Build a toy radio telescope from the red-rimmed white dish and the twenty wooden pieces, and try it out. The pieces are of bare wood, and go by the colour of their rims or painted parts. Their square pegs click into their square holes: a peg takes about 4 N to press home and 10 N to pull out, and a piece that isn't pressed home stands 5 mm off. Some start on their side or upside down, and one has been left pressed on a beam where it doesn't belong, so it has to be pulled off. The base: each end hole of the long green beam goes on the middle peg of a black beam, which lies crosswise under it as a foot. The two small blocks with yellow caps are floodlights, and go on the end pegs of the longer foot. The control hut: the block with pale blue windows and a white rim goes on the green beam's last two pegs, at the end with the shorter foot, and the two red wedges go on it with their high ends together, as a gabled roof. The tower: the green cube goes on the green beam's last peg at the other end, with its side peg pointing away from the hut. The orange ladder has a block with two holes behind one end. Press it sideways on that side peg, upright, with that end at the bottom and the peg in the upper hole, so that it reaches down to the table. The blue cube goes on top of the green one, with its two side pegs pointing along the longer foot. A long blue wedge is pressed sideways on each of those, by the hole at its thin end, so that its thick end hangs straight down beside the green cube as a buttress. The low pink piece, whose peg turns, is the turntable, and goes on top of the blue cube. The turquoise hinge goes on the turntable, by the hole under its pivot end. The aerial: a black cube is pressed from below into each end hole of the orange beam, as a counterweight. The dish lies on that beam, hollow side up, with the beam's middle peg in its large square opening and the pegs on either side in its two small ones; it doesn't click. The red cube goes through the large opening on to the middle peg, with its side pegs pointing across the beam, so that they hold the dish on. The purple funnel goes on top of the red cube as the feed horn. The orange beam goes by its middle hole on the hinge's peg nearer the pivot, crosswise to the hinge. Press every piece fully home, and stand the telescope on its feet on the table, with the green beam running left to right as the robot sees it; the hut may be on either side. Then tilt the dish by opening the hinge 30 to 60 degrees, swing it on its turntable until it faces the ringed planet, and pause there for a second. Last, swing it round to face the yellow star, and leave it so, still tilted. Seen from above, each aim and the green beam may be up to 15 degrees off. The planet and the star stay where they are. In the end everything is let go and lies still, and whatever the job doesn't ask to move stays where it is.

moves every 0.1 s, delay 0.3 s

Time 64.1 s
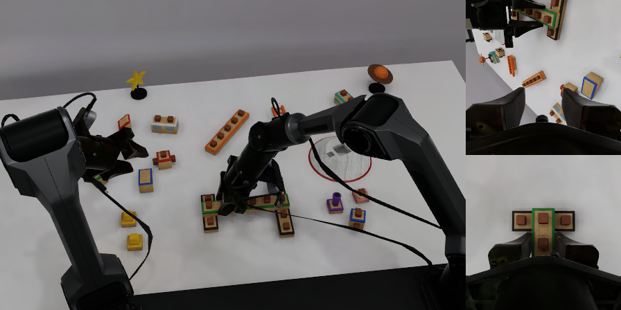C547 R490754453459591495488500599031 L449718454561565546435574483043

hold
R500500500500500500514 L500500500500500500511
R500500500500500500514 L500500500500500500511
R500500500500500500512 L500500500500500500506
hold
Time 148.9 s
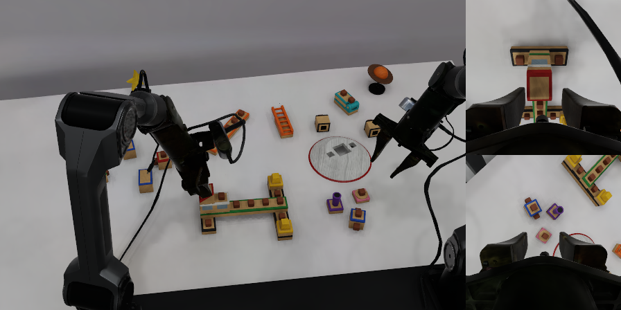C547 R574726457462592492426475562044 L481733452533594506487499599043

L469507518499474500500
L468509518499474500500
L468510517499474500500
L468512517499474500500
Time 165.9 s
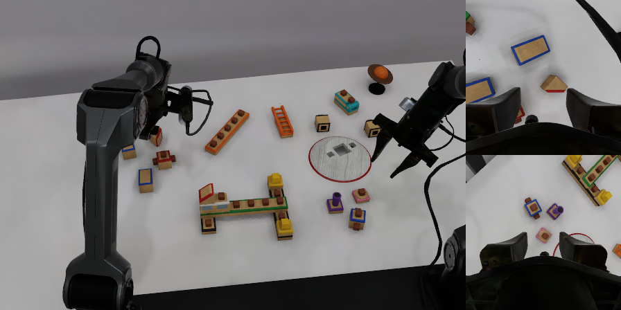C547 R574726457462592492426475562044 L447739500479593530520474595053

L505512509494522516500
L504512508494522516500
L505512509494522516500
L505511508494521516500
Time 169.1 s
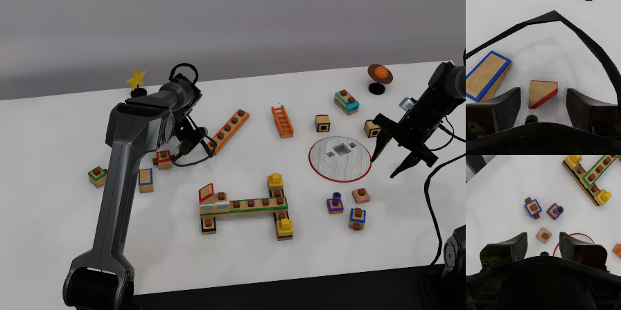C547 R574726457462592492426475562044 L449755509463586535572503570053

L497504504
L497502503
L497500503
L498500502
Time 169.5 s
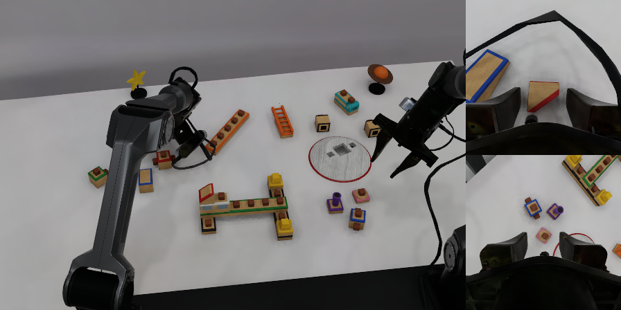C547 R574726457462592492426475562044 L449758510463586535572503569053

L498499502
L498500502
L498500502
L498500501
hold
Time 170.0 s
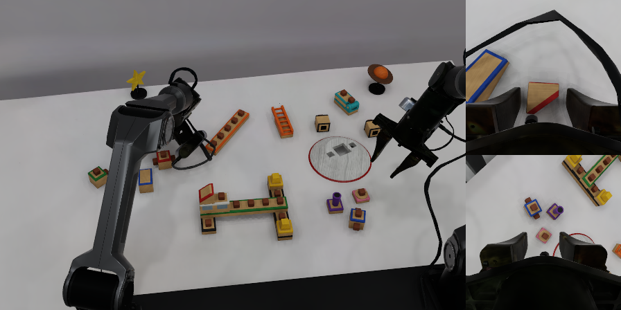C547 R574726457462592492426475562044 L448758510463586535572502570053

hold
hold
hold
L500500500500500500460
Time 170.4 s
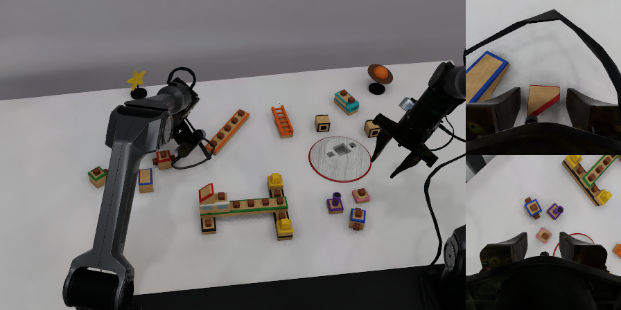C547 R574726457462592492426475562044 L448758510463586536571501570053

L500500500500500500460
L500500500500500500460
L500500500500500500470
L500500500500500500470
L500500500500500500470
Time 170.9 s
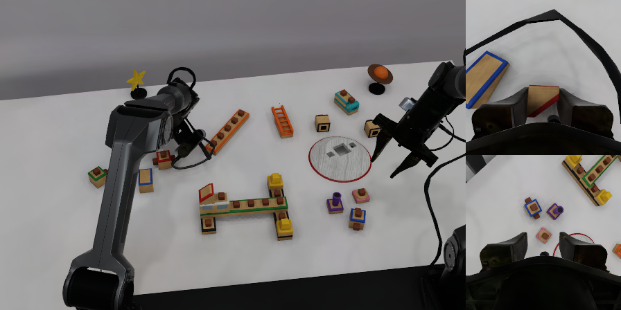C547 R574726457462592492426475562044 L448758510463586536571501570031

L501487500499499498490
L501473500499499496490
L504475501498495490490
L505481502497491484490
L507491501496489480490
L508498499494488479490
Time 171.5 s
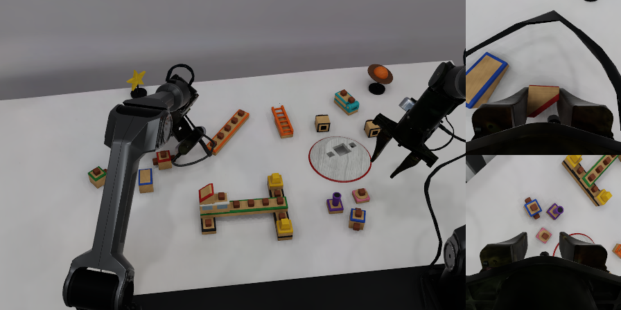C547 R574726457462592492426475562044 L449754511466587536570498571031

L508502498493488479490
L509504498493489478490
L511504497493489478490
L511502498494489478490
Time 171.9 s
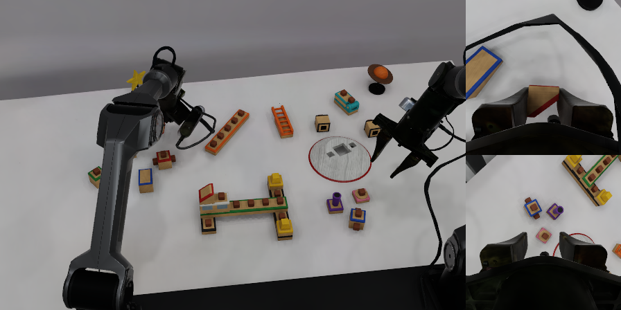C547 R574726457462592492426475562044 L450751514482594530557485581031

L511501498494489478490
L512501499494489477490
L512501499494490477490
L513500499494490477490
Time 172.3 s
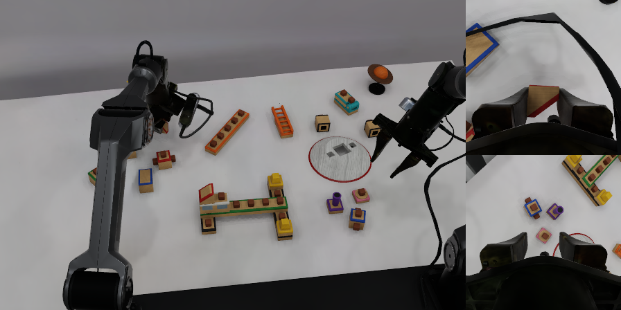C547 R574726457462592492426475562044 L452752514501597525540477589031

L513500499494490477490
L513499500495489476490
L513498500495489476490
L514498501495488476490
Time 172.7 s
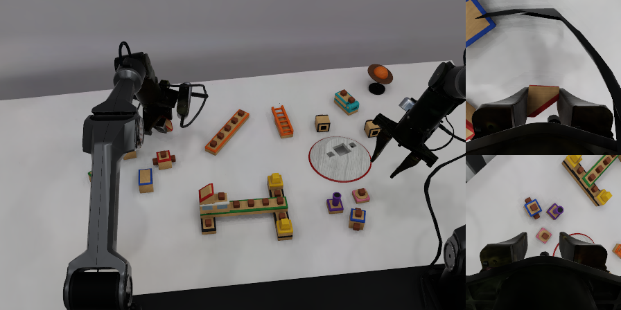C547 R574726457462592492426475562044 L455753515521595522523473594031

L514497501494488476490
L514497501494489476490
L514496501495489476490
L514496501495489476490
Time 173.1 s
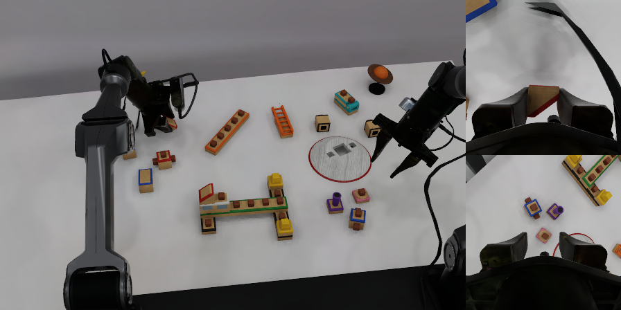C547 R574726457462592492426475562044 L457754516540589523503474596031

L514496501495488475490
L513497502495488475490
L512498502495488476490
L511498504496487476490
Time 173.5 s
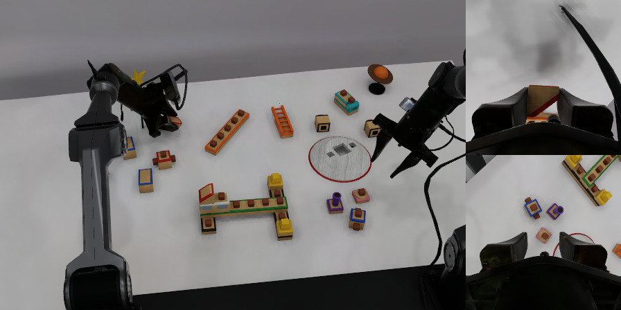C547 R574726457462592492426475562044 L460753517557578526484480597031

L511497505496487476490
L511497505496488476490
L508502503498492483490
L506506502499495489490
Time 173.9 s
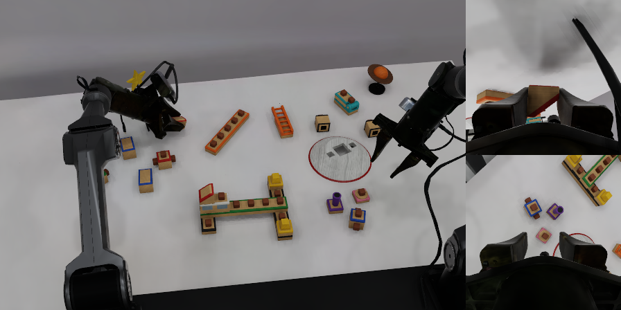C547 R574726457462592492426475562044 L463753518570564532466491593031

L504508501500498494490
L504507500500499496490
L503506501501499496490
L502504502501499496490
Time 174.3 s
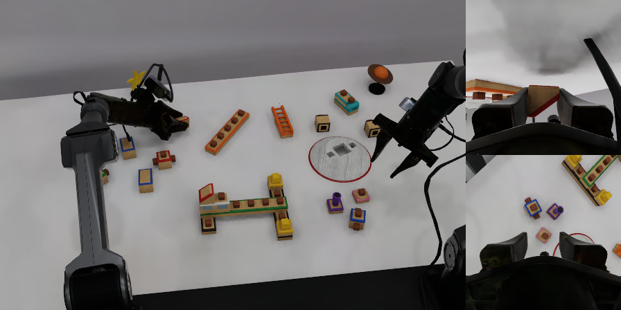C547 R574726457462592492426475562044 L465756519576554536458499591031

L502504503502499496490
L501501502502499497490
L501500501
L501500501
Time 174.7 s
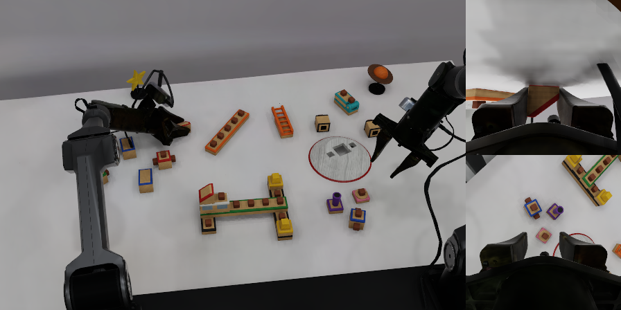C547 R574726457462592492426475562044 L466759519577553537456501590031

L502500500
hold
hold
hold
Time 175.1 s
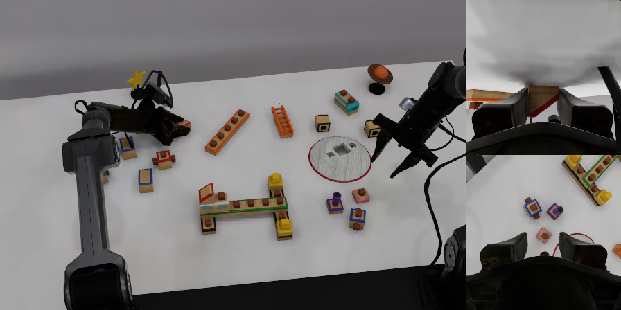C547 R574726457462592492426475562044 L466759519577552538456500590031

hold
hold
hold
hold
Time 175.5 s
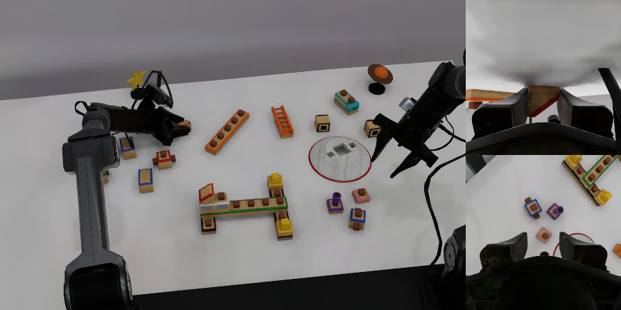C547 R574726457462592492426475562044 L466759519577551538456500590031

L500500499499500500514
L500500499499500500514
L500500499499500500512
hold
